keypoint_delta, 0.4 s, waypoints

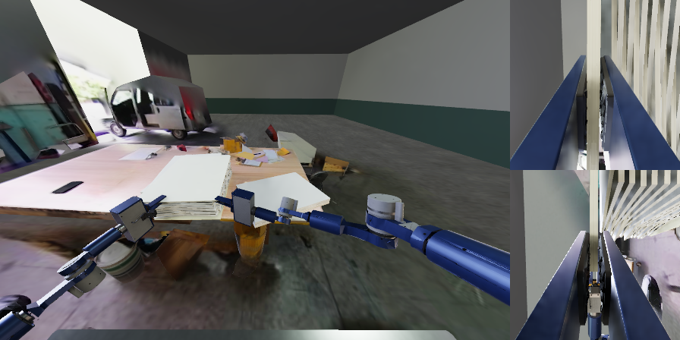R -165 431 514, -91 0 40, 0 100 0, 5. L -427 431 520, 29 0 96, -1 100 0, 5. Base. Camera 640, 0 47 88, 100 0 0

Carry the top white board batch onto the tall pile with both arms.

R500517501499504499499494499 L499515500501495500501506500
